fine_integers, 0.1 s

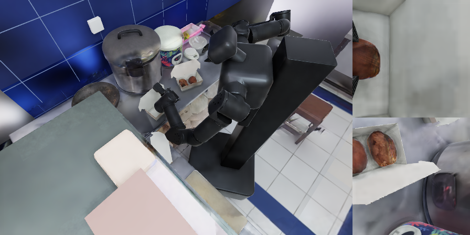R 197 -469 208, 66 24 -71, 34 -94 0, 95. L 429 -57 59, 44 -20 -88, -43 -90 0, 39. Camera 121 708 1194, 12 -52 -84, -97 -23 0
19709,-46904,20846,-27496,-4769,-11329,9460,42915,-5704,5899,28709,-6530,7407,3907

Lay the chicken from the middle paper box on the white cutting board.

19729,-46896,20831,-27502,-4755,-11335,9448,42229,-5375,8328,28670,-6500,7457,3146
